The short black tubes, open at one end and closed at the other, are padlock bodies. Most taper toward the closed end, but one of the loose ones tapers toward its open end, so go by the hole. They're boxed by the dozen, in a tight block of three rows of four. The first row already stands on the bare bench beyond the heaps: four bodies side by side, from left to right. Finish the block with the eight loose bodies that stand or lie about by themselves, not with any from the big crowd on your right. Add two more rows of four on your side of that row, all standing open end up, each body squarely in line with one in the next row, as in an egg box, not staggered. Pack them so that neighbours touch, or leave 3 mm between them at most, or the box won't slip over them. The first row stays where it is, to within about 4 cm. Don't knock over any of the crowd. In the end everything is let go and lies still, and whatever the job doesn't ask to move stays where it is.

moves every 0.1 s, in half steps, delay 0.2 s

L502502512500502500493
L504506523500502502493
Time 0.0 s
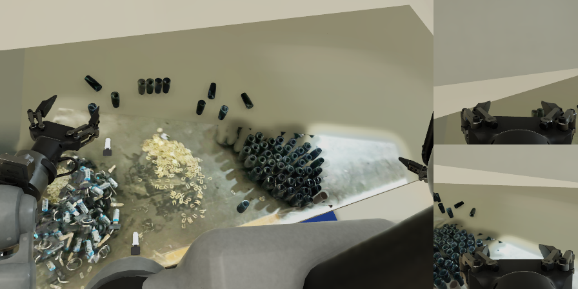C561 R655661343463559572589501545090e662627199 L458658354515525596599502483090e454666200

L510530542493514507475e413456537
L515550557484526512479e374424557
L508576562467538519467
L508584562456546519477
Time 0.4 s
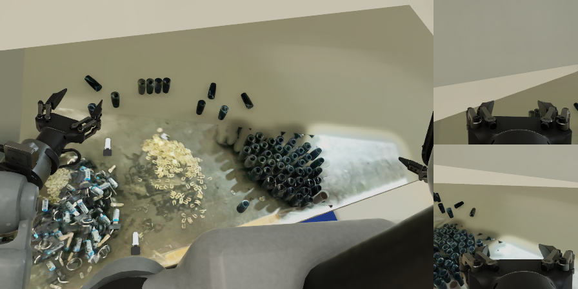C561 R655661343463559572589501545090e662627199 L460661360522528593597505476073e443660207

L500586567448536522486e347284672
L496592566442524523500e411374688
L483594554443510527500e459390682
L503566543459506516500e480428641
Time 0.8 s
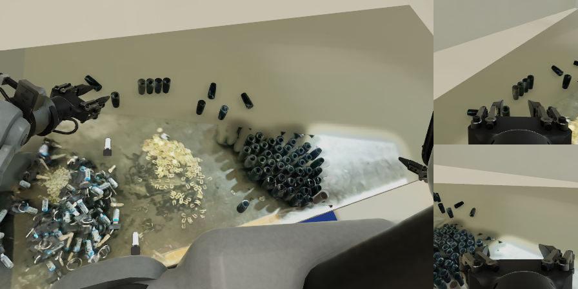C561 R655661343463559572589501545090e662627199 L464676372540557572586504449046e415634233

L488574553449502528500e485342686
L477564543455500527500e489348660
L464574545457496532500e499344662
L446582548458492538500e508344663
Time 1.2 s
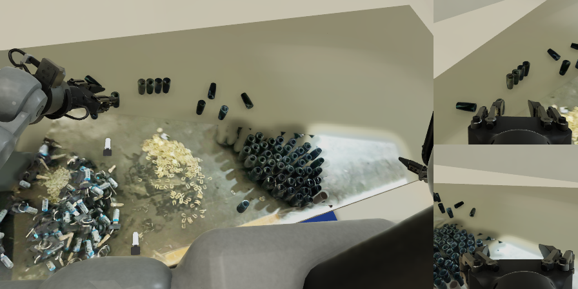C561 R655661343463559572589501545090e662627199 L471685378543568560582498443046e411627251

L430572544466490537500e512354640
L419560538474490536500e515368612
L412540529483490532500e513394573
L426518519490492523500e508430538
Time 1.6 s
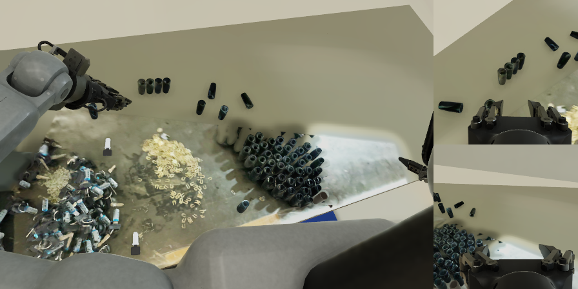C561 R655661343463559572589501545090e662627199 L476694382540578548582493442046e412618267

L460502508498496510500
L494502499
hold
hold
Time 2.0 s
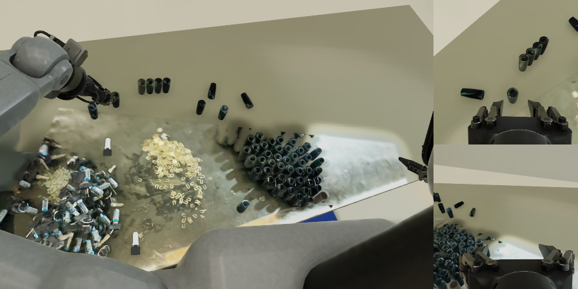C561 R655661343463559572589501545090e662627199 L466698385529584545584500446046e413607275

hold
L501508506
L502516511
L505532517
L508542524e515492543
L507542521e515488543
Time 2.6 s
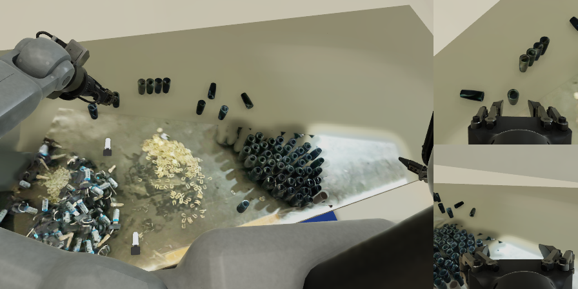C561 R655661343463559572589501545090e662627199 L467700387529584546584501446046e414607277

L501534518
L498520512
L501514506
L499508504500498500460e506488511
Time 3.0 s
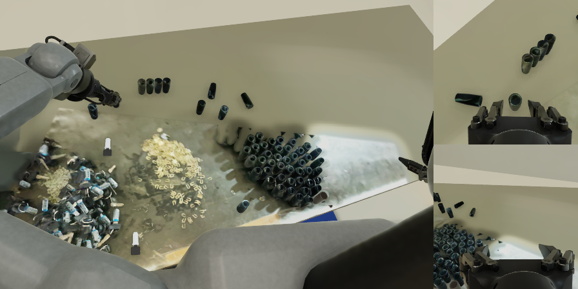C561 R655661343463559572589501545090e662627199 L468706391529584545584500446046e416606284

L500504500500500500460e505488509
L498500500500500502467
L502500500500500500479
L502500500500500500479
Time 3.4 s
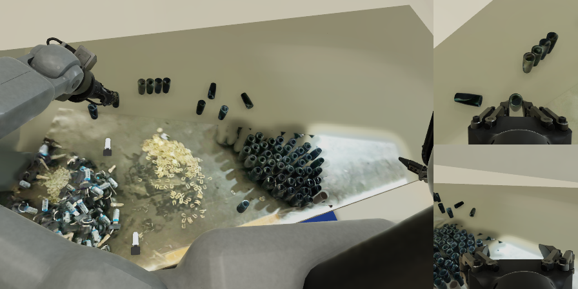C561 R655661343463559572589501545090e662627199 L468708392528584546584501446023e417605286

L502500500500500500479
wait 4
L504484501
L506468501
L546456513502502498490
L586458520502504498490
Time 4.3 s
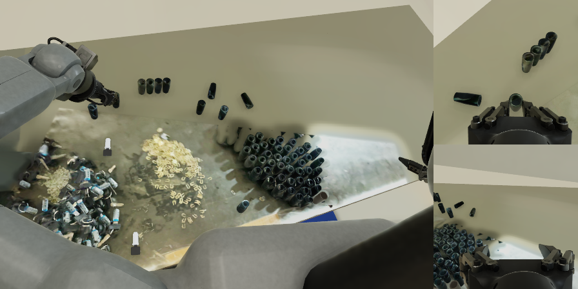C561 R655661343463559572589501545090e662627199 L469707391528585545584501446023e417604287

L614478524500506498490e533480562
L613496526e543482574
L585518524
L563526522500500502490
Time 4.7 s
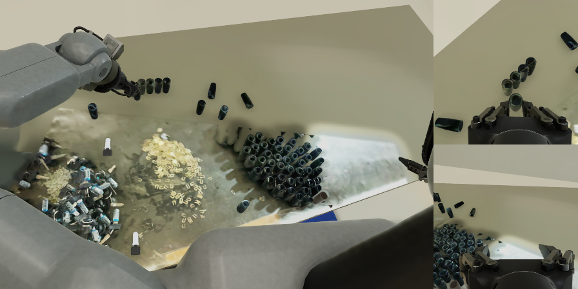C561 R655661343463559572589501545090e662627199 L486700396530584545584500445023e421602293

L529526521
L516518517e526484530
L498510510e516478517
L493504505
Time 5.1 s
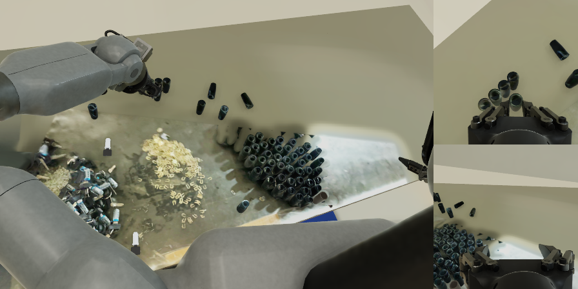C561 R655661343463559572589501545090e662627199 L498705399530584545583500445023e428602304

L493500503
hold
hold
hold
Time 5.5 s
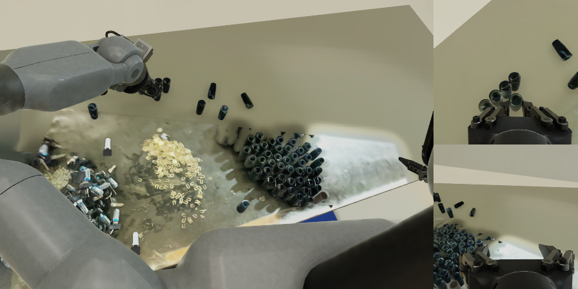C561 R655661343463559572589501545090e662627199 L498706400529584545584501445023e430600306

L503506509
L508512515
L508514513
L505510509e519482519
L501504504e514478512
L496502501
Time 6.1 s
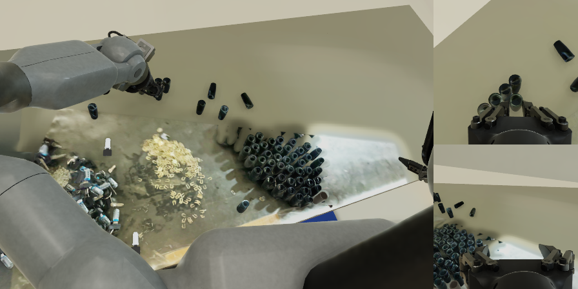C561 R655661343463559572589501545090e662627199 L499708402529584545584500445023e432600308

L496502499
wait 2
L498502500500500500514
L498502500500500500507
hold
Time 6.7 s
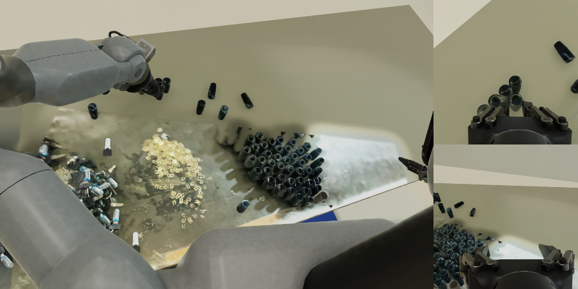C561 R655661343463559572589501545090e662627199 L499708403529584545584500445023e433598309

hold
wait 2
L495488493
L490478488
L467464468502500498500
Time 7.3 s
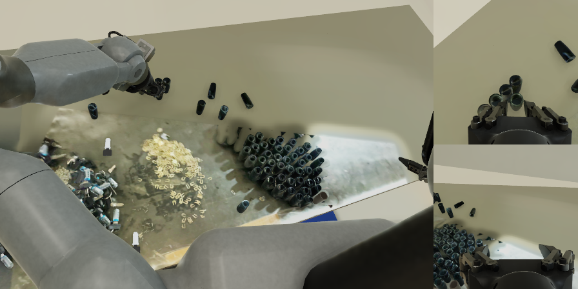C561 R655661343463559572589501545090e662627199 L499708403529584545584500445030e432597308

L445458451e454466432
L417464436507500497509e440474403
L407470433511500494509
L396484427507498491513
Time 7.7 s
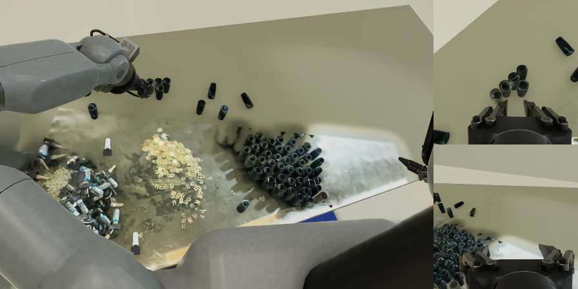C561 R655661343463559572589501545090e662627199 L489701396530583547584501445031e425594297

L400486431507500491508
L401488438509498493505
L404494440509498493500
L422498453507500495500
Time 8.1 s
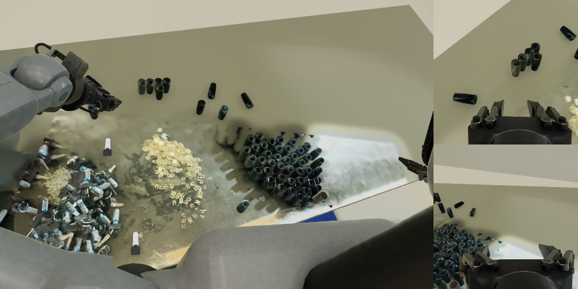C561 R655661343463559572589501545090e662627199 L467697382534578553584501446043e413596273

L432504467
L463508490
L485514504e500510500
L499508506e499508504
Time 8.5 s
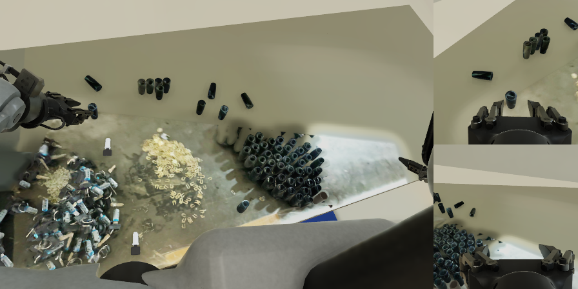C561 R655661343463559572589501545090e662627199 L452698373536575555584500446044e410602255

hold
hold
hold
hold
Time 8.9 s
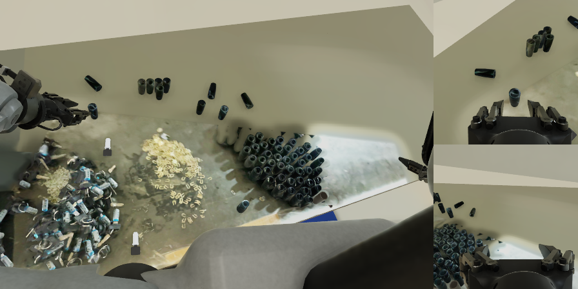C561 R655661343463559572589501545090e662627199 L451699374536575556584500446044e410604256

L505512509
L509524518
L514536525
L516542527
L511534518
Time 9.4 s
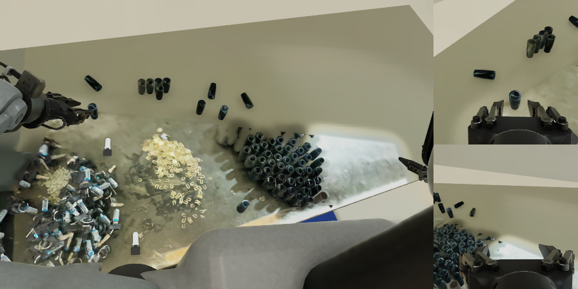C561 R655661343463559572589501545090e662627199 L453702376536575556584500446044e410603260

L506522511
L501508508500498500460
L501502504500498500460
L500500502500500500468
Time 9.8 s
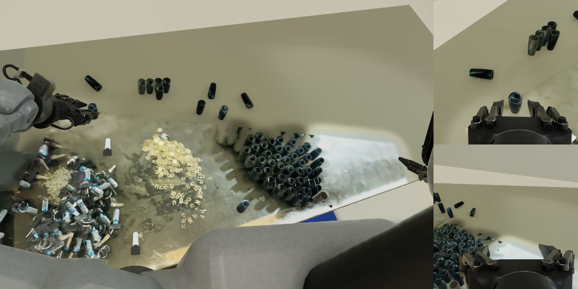C561 R655661343463559572589501545090e662627199 L455708380536575555584500446039e411602267

L502500500500500500478
L502500500500500500478
L502500500500500500478
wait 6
L502486502
L504472503
L541460521
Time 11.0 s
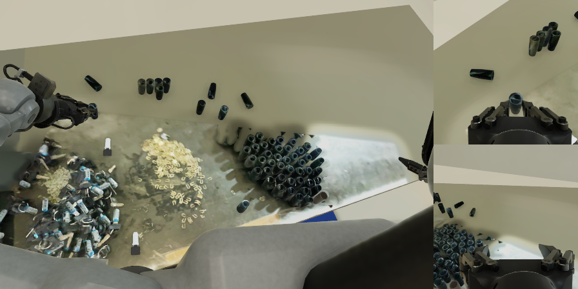C561 R655661343463559572589501545090e662627199 L455708380535575555584500446024e412601268

L575458536
L610468548502500500490
L617486553e524504579
L614504546e530514582
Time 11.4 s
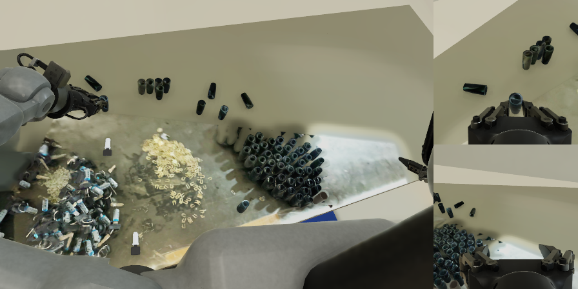C561 R655661343463559572589501545090e662627199 L465701385534575556585500448024e413600273

L600510546500500500490
L570518542
L553522535
L524522526
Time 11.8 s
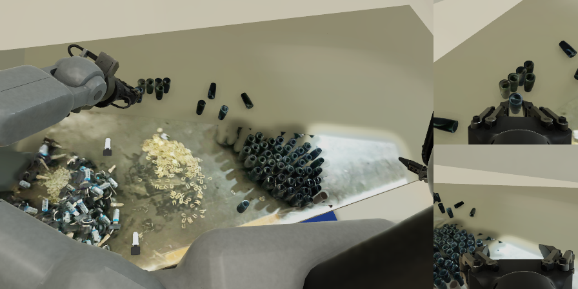C561 R655661343463559572589501545090e662627199 L487702395534576556585500448024e419601289

L511516518
L498508512
L497502506
L495498505
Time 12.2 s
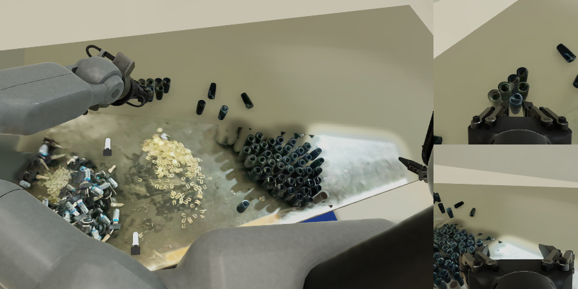C561 R655661343463559572589501545090e662627199 L492706399534576556585501448024e423602296

L497498504
L497498504
hold
hold
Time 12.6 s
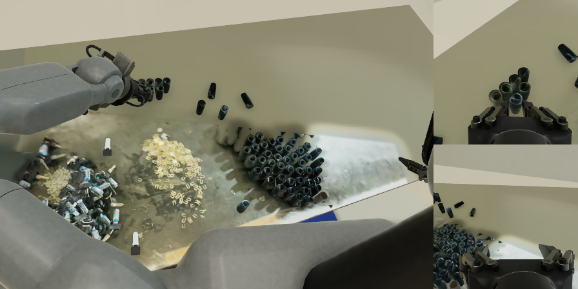C561 R655661343463559572589501545090e662627199 L492706399533576556585501448024e423602297

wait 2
L505504507
L510510516
L508512511
L503512507
L500508502
hold
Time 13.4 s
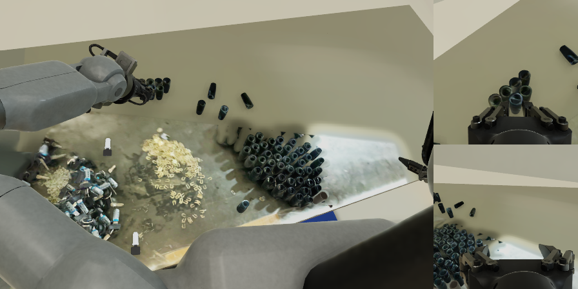C561 R655661343463559572589501545090e662627199 L493707401533575556585501448024e424603299

hold
hold
L500502498498500500514
L500502498498500500507
hold
